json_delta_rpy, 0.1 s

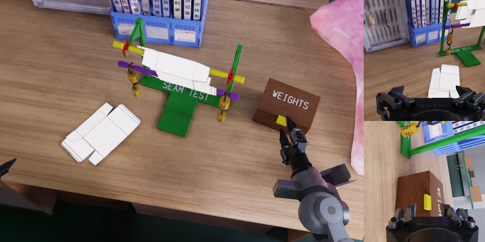R 575 -195 101, 87 29 -39, 43 -9 90, 46. L 305 478 259, 77 -28 -57, -35 -94 -1, 102. Camera 92 -6 1163, 38 8 -92, 21 -98 0

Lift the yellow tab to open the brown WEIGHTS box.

{"right": {"position": {"x": 4.0, "y": 0.4, "z": -1.0}, "grip": 0.44}}
